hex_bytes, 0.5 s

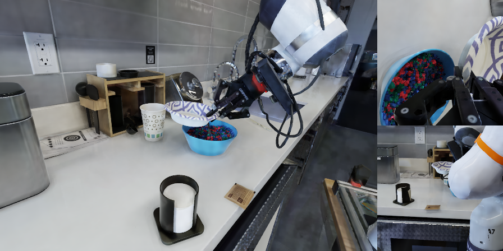R 75 181 505, -73 69 0, -69 -73 -2, 12. Camera 311, 2 39 92, 100 -6 0

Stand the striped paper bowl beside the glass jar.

5976EF6AD831774892DAE
